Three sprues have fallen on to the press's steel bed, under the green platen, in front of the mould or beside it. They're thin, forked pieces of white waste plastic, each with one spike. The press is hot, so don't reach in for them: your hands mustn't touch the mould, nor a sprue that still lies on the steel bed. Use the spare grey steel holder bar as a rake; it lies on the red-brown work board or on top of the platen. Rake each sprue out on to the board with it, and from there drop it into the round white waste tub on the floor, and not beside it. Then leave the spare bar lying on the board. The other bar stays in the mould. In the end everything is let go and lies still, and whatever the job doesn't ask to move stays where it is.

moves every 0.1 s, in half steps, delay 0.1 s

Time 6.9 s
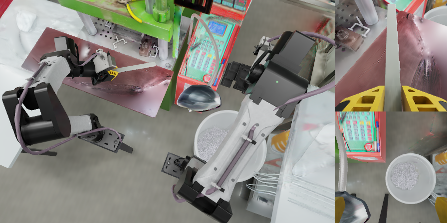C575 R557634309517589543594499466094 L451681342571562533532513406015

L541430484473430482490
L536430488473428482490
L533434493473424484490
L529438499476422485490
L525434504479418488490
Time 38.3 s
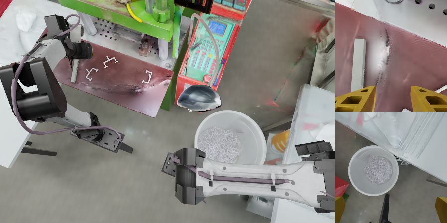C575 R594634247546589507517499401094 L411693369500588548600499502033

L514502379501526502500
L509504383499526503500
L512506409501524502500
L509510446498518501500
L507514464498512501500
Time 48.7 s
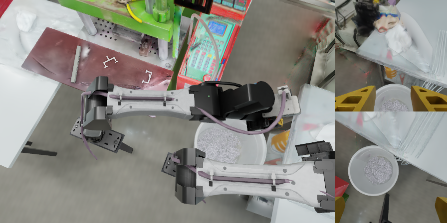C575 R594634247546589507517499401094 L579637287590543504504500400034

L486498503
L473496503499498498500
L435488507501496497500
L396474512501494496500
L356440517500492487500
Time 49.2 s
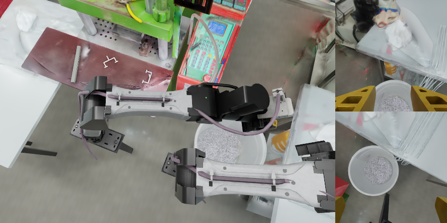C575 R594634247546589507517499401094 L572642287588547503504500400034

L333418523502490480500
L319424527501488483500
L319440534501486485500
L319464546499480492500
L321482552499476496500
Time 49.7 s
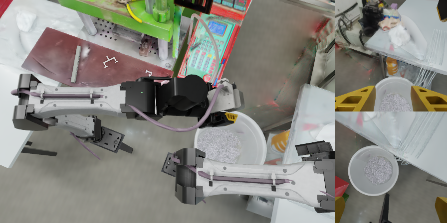C575 R594634247546589507517499401094 L537627289593537506507500400034

L326494567498470501500
L330504577496464501500
L339522591496456506500
L347536598493452511500
L363560608491450518500
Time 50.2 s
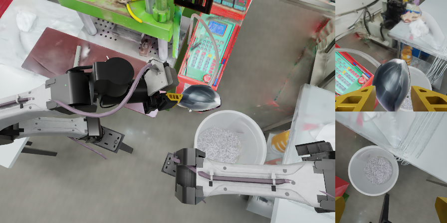C575 R594634247546589507517499401094 L502626305587541528530500405034

L375578610490454520500
L394606599488466527500
L407626588485480530500
L431646572482496534500
L451658561480508534500
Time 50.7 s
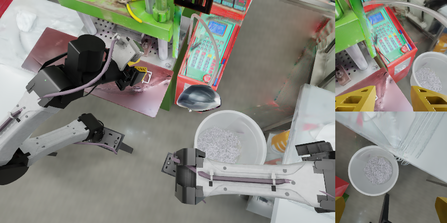C575 R594634247546589507517499401094 L478643329565558549560500420034

L469674551476518536500
L474672549477520533500
L488662540484518527500
L501650534489514518500
L508628518491510511500
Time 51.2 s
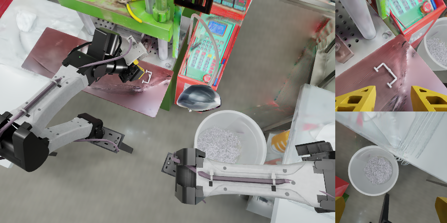C575 R594634247546589507517499401094 L475677343554577534553501415034

L511612509492504507500
L509578497495502504500
L503560490495500504500
L497538486
L491528486495496504500
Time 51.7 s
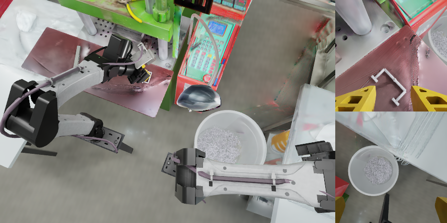C575 R594634247546589507517499401094 L479690346553579531550500414034

L489522487497496503500
L489520487
L491520486
L490520484494496502500
L492514490
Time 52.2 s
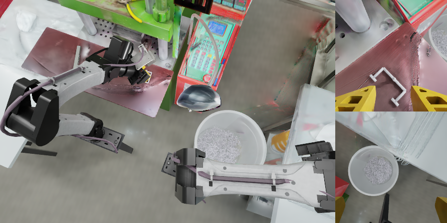C575 R594634247546589507517499401094 L478692345552580531551500414034

L494504496
hold
hold
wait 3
L503502501
L504508501
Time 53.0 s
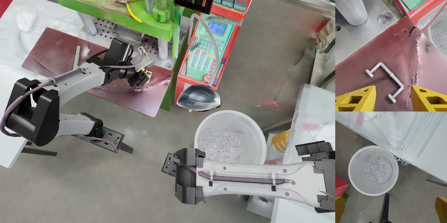C575 R594634247546589507517499401094 L478693344552580530552499414034

L510522503
L514536504
L518554502
L517564501493500504500
L513560502493500504500
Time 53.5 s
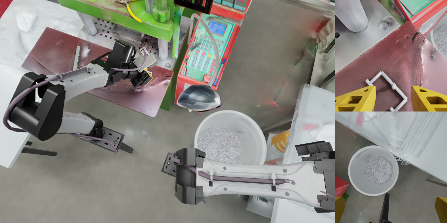C575 R594634247546589507517499401094 L481698347553578533552501414034

L511552501493500504500
L508540497495500504500
L505530496495500504500
L501522496495500504500
L501518497495500504500
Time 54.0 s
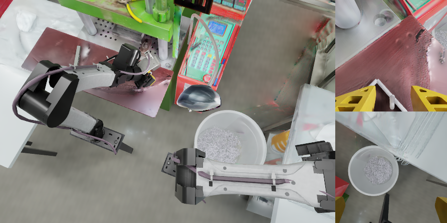C575 R594634247546589507517499401094 L482703347553579532552500414034

L501516497
L501514497
L501512497
L501512497
L502508499
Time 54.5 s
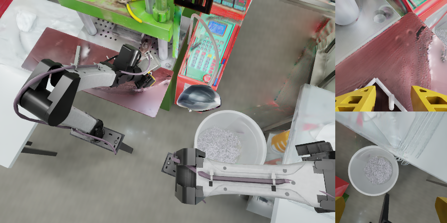C575 R594634247546589507517499401094 L482705347552580531552500414034

L503504501
hold
L503498503
L501496504
L501496504
L501496504
L501496504
L501496504
L501496504
L501496504
L501496504
L501496504
L501496504
hold
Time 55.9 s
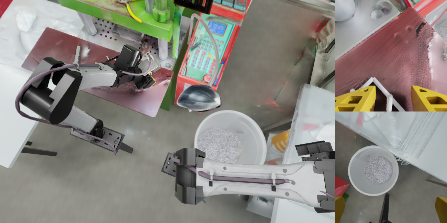C575 R594634247546589507517499401094 L482705347551580530552499414034

hold
hold
hold
L502500499500500500466
L501500497500500500466
L500500500500500500490
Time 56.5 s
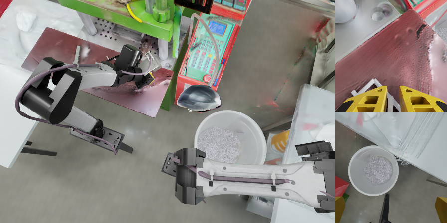C575 R594634247546589507517499401094 L483705347552580531552500414004

hold
hold
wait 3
L497492497
L492484496
L484460491
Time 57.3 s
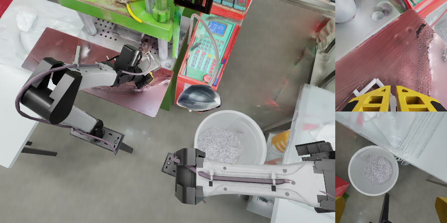C575 R594634247546589507517499401094 L482705346551581530552499414004

L478438486
L474400486508500493497
L470378487511500490497
L481354475518500483497
L493342467522500478497
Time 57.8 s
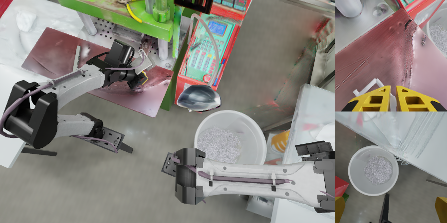C575 R594634247546589507517499401094 L476688340550581530553498415004

L506332456524498471497
L516328448522496465497
L527332436519496464497
L531336430515496463497
L543352422511502465497
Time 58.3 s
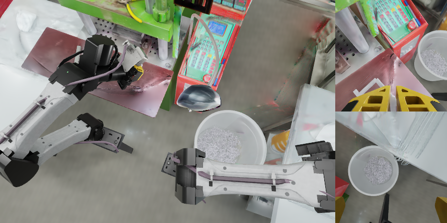C575 R594634247546589507517499401094 L480653328567562541551502414004

L553364419510506467497
L571392410507514470497
L586412410506520473497
L605438416502524476497
L619454422502526482497
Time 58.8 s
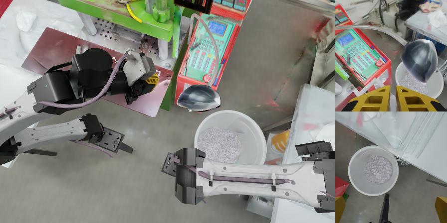C575 R594634247546589507517499401094 L498627306588540528530500405004

L636486433501524491497
L645496440503522495497
L651512453500516500497
L653512459500514500497
L657520470501510502497
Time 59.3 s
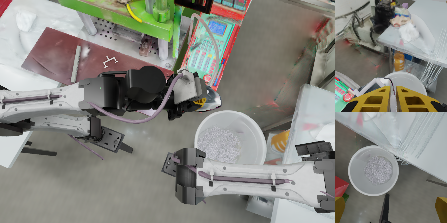C575 R594634247546589507517499401094 L532627293592537511511500401004

L659528476499508504497
L661532481500506506497
L659532482500506506497
L640526484499506504497
L621524484499506504497
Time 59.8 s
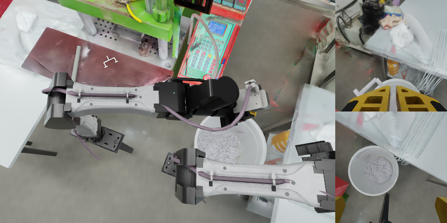C575 R594634247546589507517499401094 L567635289591541506506500400004

L584516486
L557512487
L528506488
L512504492
L506506492
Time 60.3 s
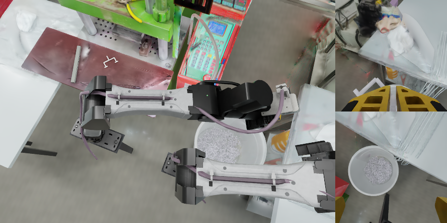C575 R594634247546589507517499401094 L578636288591542505505500400004

L504510492
L504510492
L504512492
L504510492
L503508495
hold
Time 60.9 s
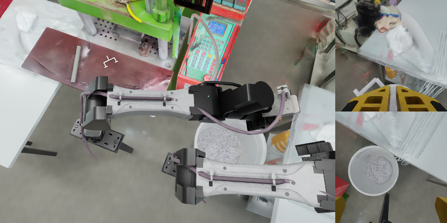C575 R594634247546589507517499401094 L579638287590543504505500400004

hold
hold
L500498500500502500531
L500498500500502500531
L500500500500500500519
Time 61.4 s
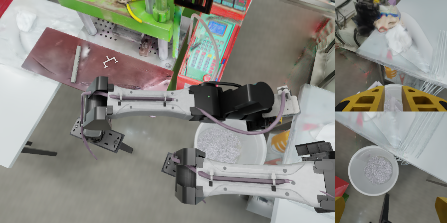C575 R594634247546589507517499401094 L579637287590543503504500400033

hold
hold
hold
hold
hold
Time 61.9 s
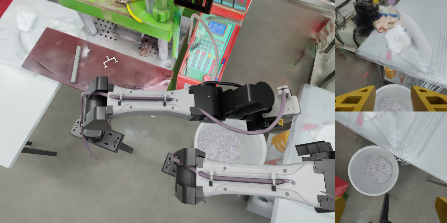C575 R594634247546589507517499401094 L579637287590543503504500400034

L487498504
L472496505
L436488509501496497500
L398474511501496496500
L358438517502494487500
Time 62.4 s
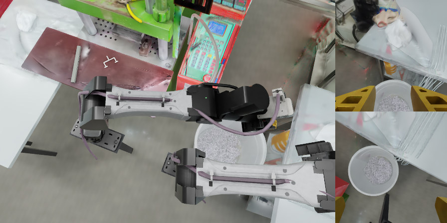C575 R594634247546589507517499401094 L572642287588547503504500400034

L335416518502492480500
L321422527502488482500
L320438536501486485500
L321462546501482491500
L321478552501478496500
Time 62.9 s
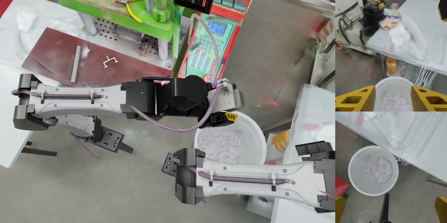C575 R594634247546589507517499401094 L538627289592537507508500400034

L327490563499472498500
L330500570498466501500
L339516584496458506500
L346528592494452508500
L355546602492448513500
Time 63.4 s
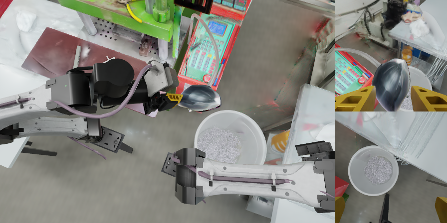C575 R594634247546589507517499401094 L502626304587540528530500405034

L362560604491448516500
L371574599487452517500
L376582589485460518500
L383592578483466518500
L389596571482474517500
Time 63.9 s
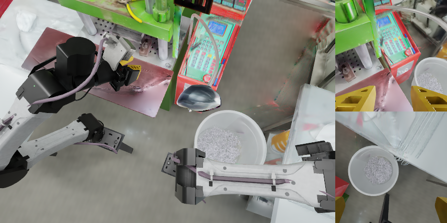C575 R594634247546589507517499401094 L471638329561554558569498428034

L395604565482480517500
L399610564480482517500
L403620562476484517500
L400620566478482516500
L400618566480480515500
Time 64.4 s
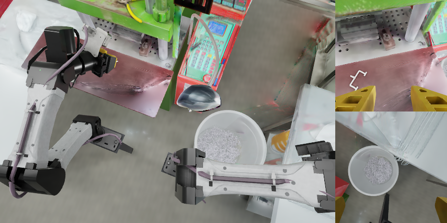C575 R594634247546589507517499401094 L446659347539570560585497448034

L399620564480478515500
L422622558484482514500
L440628554485484511500
L471620533486490509500
L490608520489494506500
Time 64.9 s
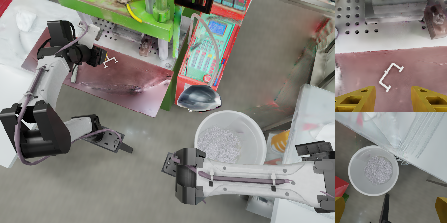C575 R594634247546589507517499401094 L432682363526578557591500459034

L499578504492496503500
L503558497494496500500
L504536488493496498500
L504524486495498497500
L503518484
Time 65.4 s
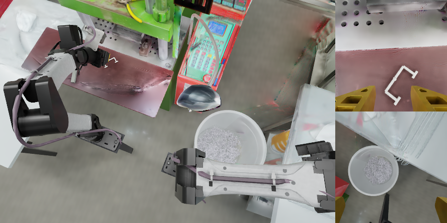C575 R594634247546589507517499401094 L431690366524579556592501460034

L503518484
L503518484
L503518484
L502512489
L503504495
hold
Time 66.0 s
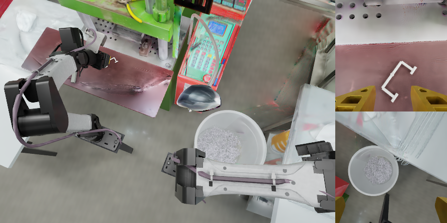C575 R594634247546589507517499401094 L432693364524580555592499461034

hold
hold
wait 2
L503502501
L503508503
L505522509
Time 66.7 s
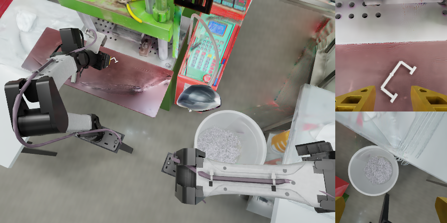C575 R594634247546589507517499401094 L432693365524579556592500461034

L508536512
L511552513494498500500
L509558514492498501500
L504554511494496502500
L501548508494496502500
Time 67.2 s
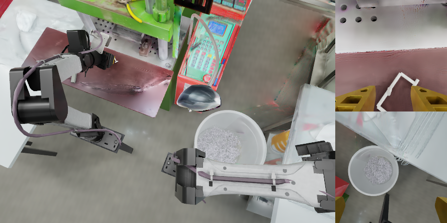C575 R594634247546589507517499401094 L435700369525578557592500460034

L499536504494496502500
L499528503494498502500
L498518501
L496512499
L495510497
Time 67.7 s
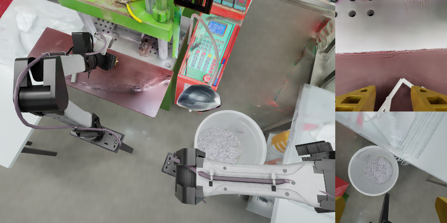C575 R594634247546589507517499401094 L435704370525579556592500460034

L496510499
L495510497
L496508499
L496504501
hold
hold
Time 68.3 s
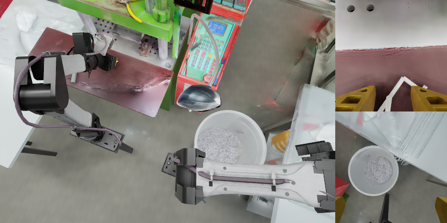C575 R594634247546589507516499401094 L435706369524580555592500461034

hold
hold
L501498502500500500466
L501498502500500500466
L501498502500500500490
hold
